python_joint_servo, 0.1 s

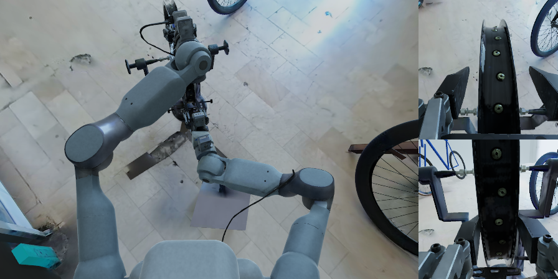R joints 0 64 -66 92 68 16 55, 671 39 455, 96 25 -8, 25 -97 -2, 37. L joints -37 -80 58 -55 -120 21 -67, 838 75 684, 85 22 -47, 24 -97 -2, 63. Camera 73 -27 1507, 38 0 -92, -1 -100 0
right.servo_j([0.002, 1.124, -1.152, 1.600, 1.178, 0.274, 0.956])
right.gripper.move(0.037)
left.servo_j([-0.641, -1.398, 1.009, -0.969, -2.098, 0.375, -1.167])
left.gripper.move(0.063)

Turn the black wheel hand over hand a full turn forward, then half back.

right.servo_j([-0.012, 1.135, -1.159, 1.572, 1.168, 0.292, 0.949])
right.gripper.move(0.033)
left.servo_j([-0.631, -1.408, 1.018, -0.933, -2.085, 0.371, -1.144])
left.gripper.move(0.050)
